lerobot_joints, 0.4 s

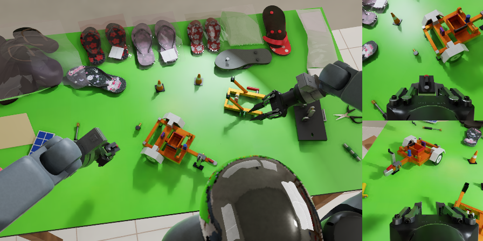R joints -149 -27 87 79 53 18 -53, 470 -235 105, 6 73 -68, 100 -3 7, 28. L joints -75 -19 129 -121 -60 30 12, 424 242 135, 38 -29 -88, -87 -44 -23, 32. Camera -38 104 1206, 43 -8 -90, -18 -98 0
{"right_j1.pos": -149.0, "right_j2.pos": -26.6, "right_j3.pos": 86.8, "right_j4.pos": 79.3, "right_j5.pos": 53.2, "right_j6.pos": 17.5, "right_j7.pos": -53.1, "right_grip.pos": 27, "left_j1.pos": -75.4, "left_j2.pos": -18.9, "left_j3.pos": 129.3, "left_j4.pos": -121.1, "left_j5.pos": -59.9, "left_j6.pos": 30.1, "left_j7.pos": 11.9, "left_grip.pos": 31}

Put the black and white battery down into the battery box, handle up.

{"right_j1.pos": -152.8, "right_j2.pos": -23.2, "right_j3.pos": 86.6, "right_j4.pos": 76.1, "right_j5.pos": 58.4, "right_j6.pos": 20.0, "right_j7.pos": -50.3, "right_grip.pos": 27, "left_j1.pos": -68.6, "left_j2.pos": -21.0, "left_j3.pos": 125.4, "left_j4.pos": -125.1, "left_j5.pos": -71.7, "left_j6.pos": 22.9, "left_j7.pos": -1.9, "left_grip.pos": 0}
